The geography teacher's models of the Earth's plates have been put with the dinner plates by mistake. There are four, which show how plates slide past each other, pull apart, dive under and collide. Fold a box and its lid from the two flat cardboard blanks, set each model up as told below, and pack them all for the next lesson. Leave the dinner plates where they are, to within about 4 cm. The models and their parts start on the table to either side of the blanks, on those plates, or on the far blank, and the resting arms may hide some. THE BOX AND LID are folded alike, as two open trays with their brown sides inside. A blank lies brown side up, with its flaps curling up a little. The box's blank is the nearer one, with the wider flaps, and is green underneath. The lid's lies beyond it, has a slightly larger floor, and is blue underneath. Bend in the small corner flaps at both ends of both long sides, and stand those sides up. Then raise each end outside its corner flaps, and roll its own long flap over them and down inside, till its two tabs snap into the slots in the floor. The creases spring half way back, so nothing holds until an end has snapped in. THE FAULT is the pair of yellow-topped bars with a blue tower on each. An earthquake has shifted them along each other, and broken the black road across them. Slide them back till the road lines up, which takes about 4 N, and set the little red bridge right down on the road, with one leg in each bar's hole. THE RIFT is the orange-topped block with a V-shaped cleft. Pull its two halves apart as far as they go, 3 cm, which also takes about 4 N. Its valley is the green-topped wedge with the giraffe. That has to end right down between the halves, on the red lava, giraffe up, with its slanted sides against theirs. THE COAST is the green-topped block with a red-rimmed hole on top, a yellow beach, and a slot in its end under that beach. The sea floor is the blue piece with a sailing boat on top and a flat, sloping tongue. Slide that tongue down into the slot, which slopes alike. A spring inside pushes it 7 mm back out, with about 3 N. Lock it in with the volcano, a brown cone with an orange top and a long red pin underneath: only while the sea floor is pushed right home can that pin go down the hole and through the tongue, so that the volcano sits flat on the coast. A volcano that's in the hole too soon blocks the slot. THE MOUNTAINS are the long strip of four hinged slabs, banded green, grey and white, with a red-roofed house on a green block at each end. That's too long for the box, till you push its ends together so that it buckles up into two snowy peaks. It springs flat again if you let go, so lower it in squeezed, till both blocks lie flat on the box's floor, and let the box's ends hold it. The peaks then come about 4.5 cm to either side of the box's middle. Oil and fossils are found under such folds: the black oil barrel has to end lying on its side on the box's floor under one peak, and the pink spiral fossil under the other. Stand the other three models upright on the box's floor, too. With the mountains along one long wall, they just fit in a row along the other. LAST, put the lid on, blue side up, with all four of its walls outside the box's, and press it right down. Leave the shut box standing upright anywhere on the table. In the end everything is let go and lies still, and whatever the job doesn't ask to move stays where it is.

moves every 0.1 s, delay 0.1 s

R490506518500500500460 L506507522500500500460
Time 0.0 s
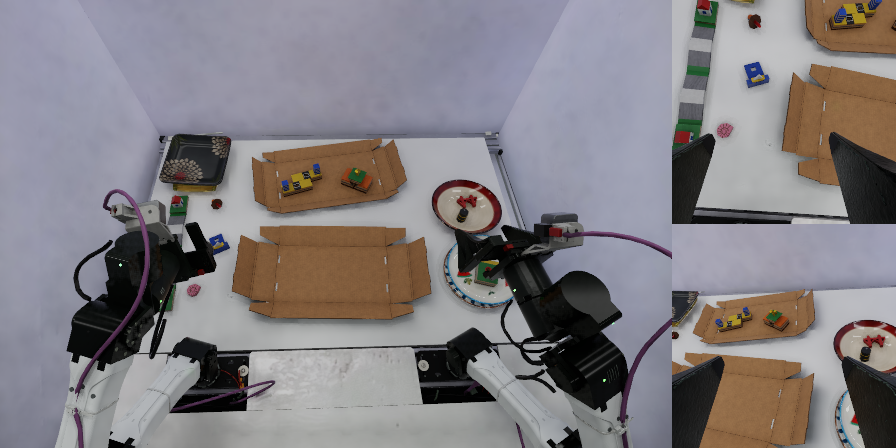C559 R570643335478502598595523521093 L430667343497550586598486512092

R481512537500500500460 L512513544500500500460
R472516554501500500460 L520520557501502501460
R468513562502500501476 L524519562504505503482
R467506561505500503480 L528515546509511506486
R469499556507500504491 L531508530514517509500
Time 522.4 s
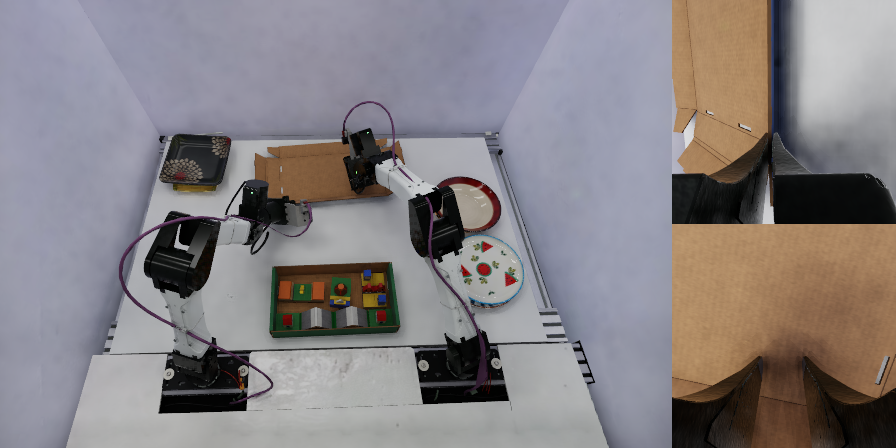C559 R524736431480581556595503530030 L471735411551559563507570429003

L504508494
L504508494
L504507494
L505507494
L504508494
R499485499500500500524 L502504492491502498498
R499470499500499500524 L500501491485502498498
R499462499500499501518 L501500489482503497498
R495448500502497501500 L500497485477503497498
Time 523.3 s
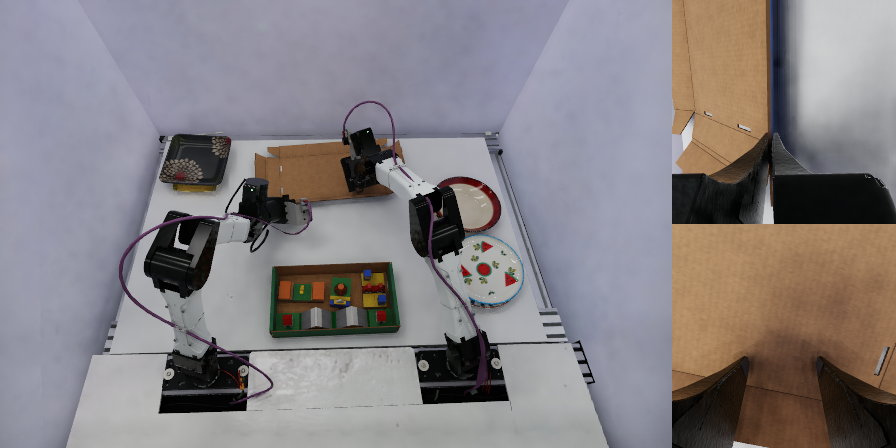C559 R525736428482584551595503530054 L471734411552562559506566425002

R492434504506496502500 L498496479473503496498
R491437509509497503500 L498499478476503497498
R489437509510493503500 L497503468475503497498
R489438506510489502500 L496507458473503498498
R488438506511482502500 L496508448472503498498
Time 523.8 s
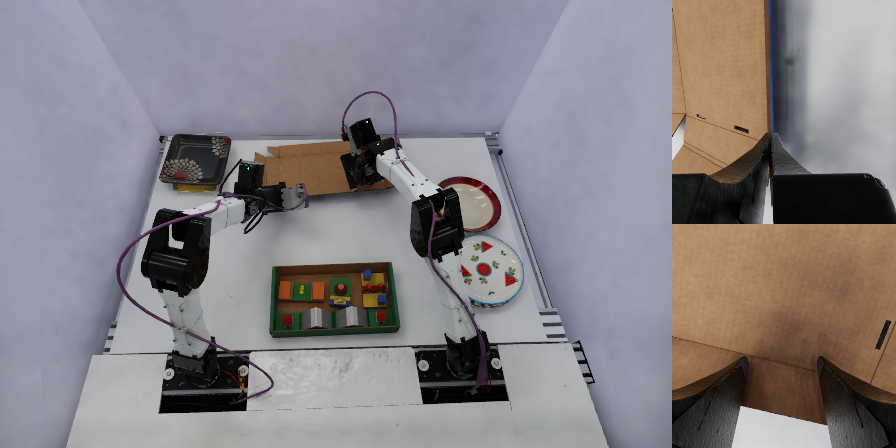C559 R525727424482588544594503533054 L470731410555570546506552415002

R486441508512478502500 L495503444473503497498
R486450506511473501500 L495500440474503497498
R487453505511471501500 L495495438476503497498
R486458504511469502500 L496495435477503497498
R487466502511469502500 L496497433477503497498
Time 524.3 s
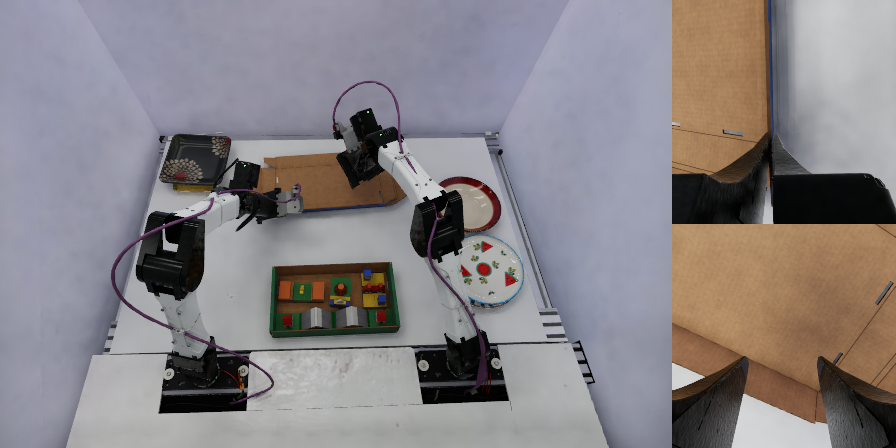C559 R523719421472589536582502557054 L467731399556577531505534406002

R486471500511469503500 L495501430478503497498
R486471500512468504500 L494503429478502497498
R485470499512468505500 L494503429479502498498
R485470496512468506500 L495501430480503498498
R485468495513468507500 L495500431481503497498
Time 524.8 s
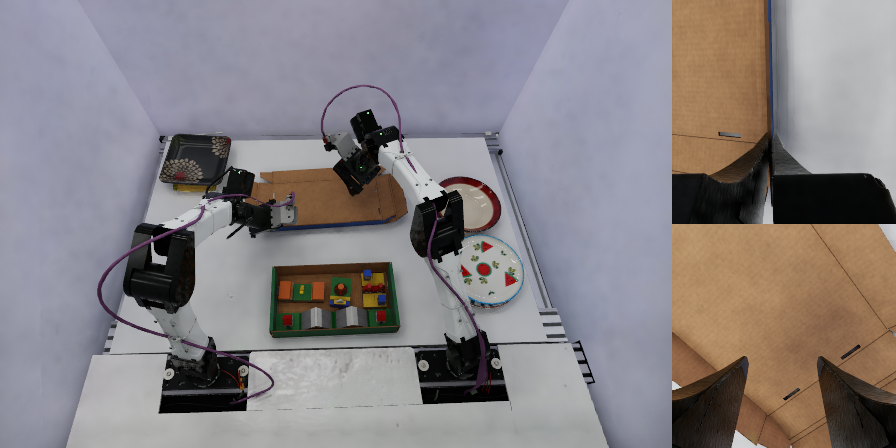C559 R521721416462590522557505582054 L465731383557580520504521402002

R485467494514468508500 L495501430481503497498
R485462494515468510500 L495501431481503497498
R484457497517469511500 L496501433482503498498
R485454503517476512500 L498501444484503498498
R486457503518476512500 L498502447485503498498
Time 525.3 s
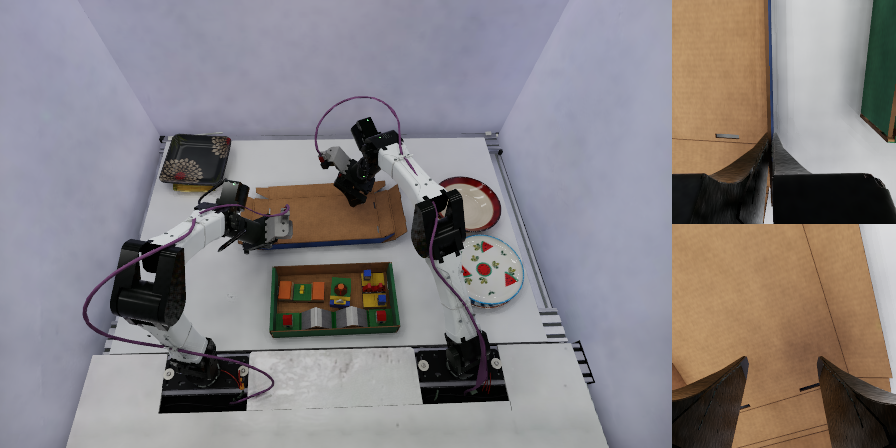C559 R519724411454588508530508595054 L463730371558581512504512401002

R486462502517477513500 L499503449485502497498
R488464503516480512500 L499503452486502497498
R488466507516484512500 L500502457487502498498
R488466510516488511500 L500501462488502498498
R489468510515491510500 L500502464489502498498
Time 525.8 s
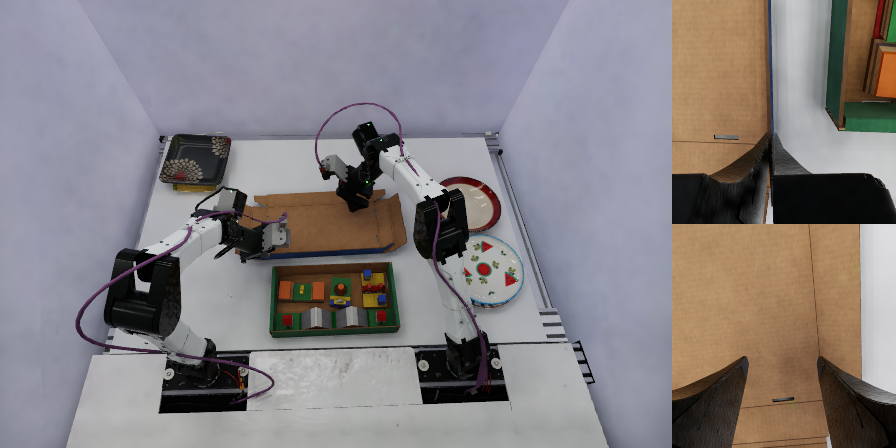C559 R517725406448585498508508599054 L462731364558581508503508400002

R488466513516493510500 L500502464489502498498
R487466514516493511500 L500502464489502498498
R487466514516494511500 L500501466490502498498
R486466514516493511500 L501502465490502498498
R486464515516495510500 L501502466489502498498
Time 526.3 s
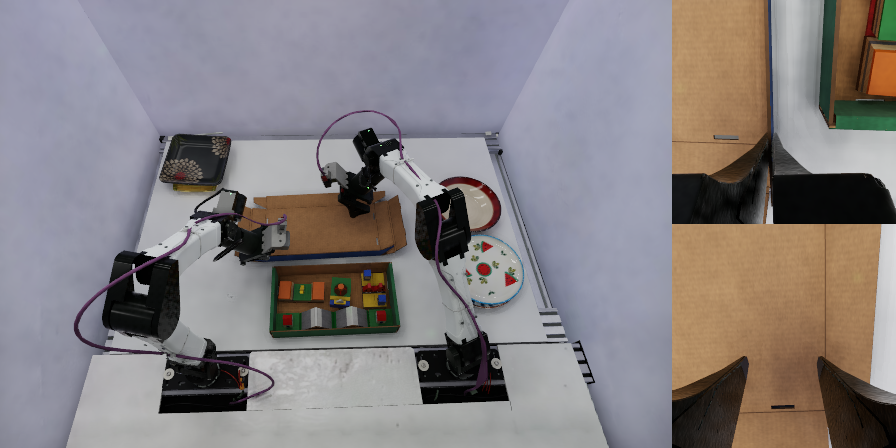C559 R517728404447584495503508600054 L462731363558581508503508400002

R486461517516496510500 L501501468490502498498
R486460518516496510500 L501501470490502498498
R487459518515497510500 L501501470490502498498
R487460517515497510500 L501501470490502498498
R487460516514497509500 L501501470490502498498
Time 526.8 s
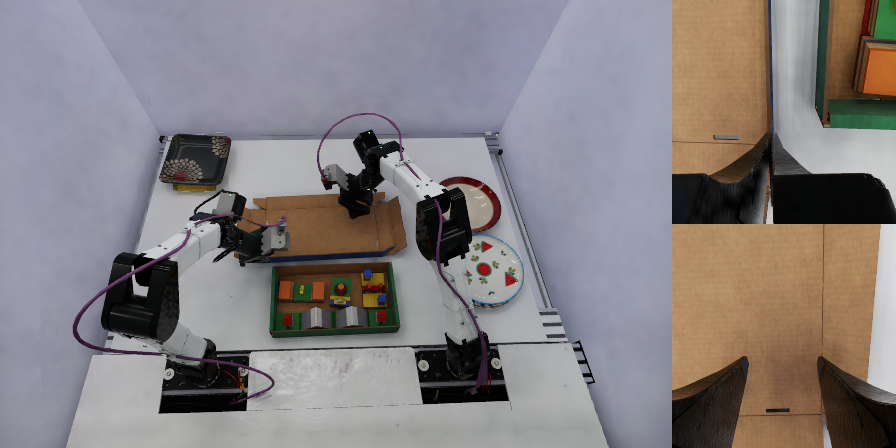C559 R517729404446584495501506600054 L462731362558581508503508400002

R488460516514497509500 L501501470490502498498
R488460516514497509500 L501501472490502498498
R488460516514497509500 L501501477491501498498
R488460516514497509500 L500502484493501499498
R488460516514498509500 L500502487494501500498
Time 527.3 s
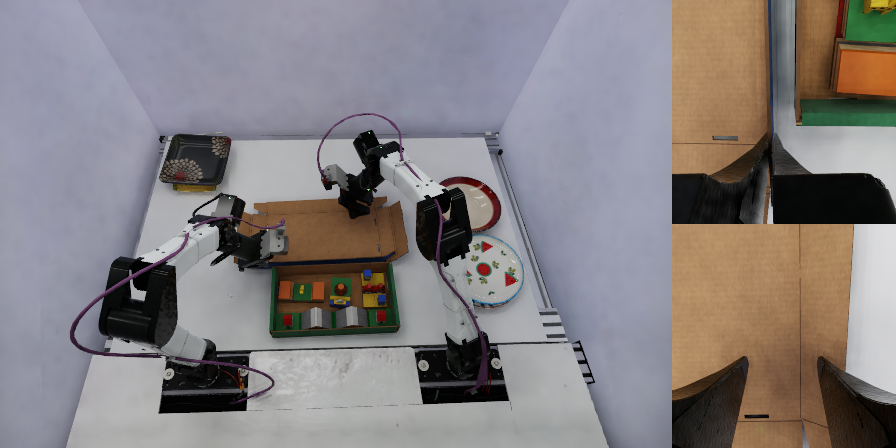C559 R517729404446584495501506600054 L462731358560580504502503400002

R488460516514498509500 L500502489495501500498
R489462515513498508500 L500502490495500500498
R490468513511498507500 L499502490496500500498
R491474512510498506500 L499502490496500500498
R492475511509498506500 L500502490496500500498
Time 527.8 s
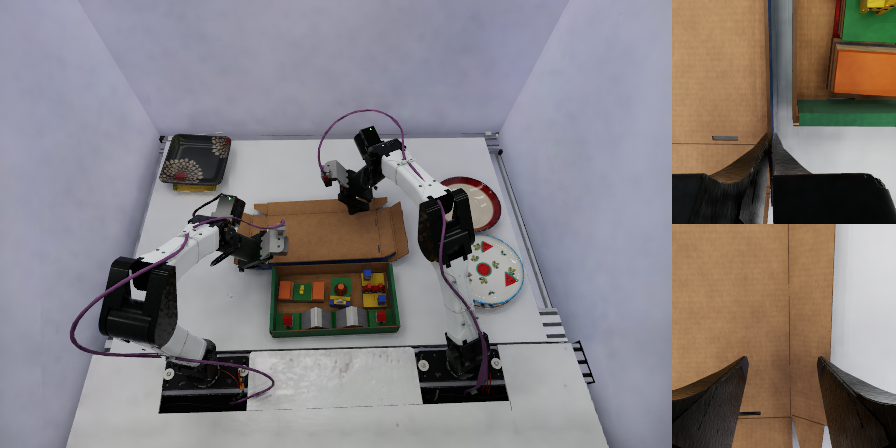C559 R516725405443582499500502600054 L462731357560580503502503400002

R492475511509498506500 L500501491496500500498
R492475511509498506500 L500501491496500500498
R492476511509499506500 L499501491495500500498
R492475511509499506500 L499501491495500500498
R493477511509499505500 L499501491496500500498
R494479509507499504500 L500501492496500500498
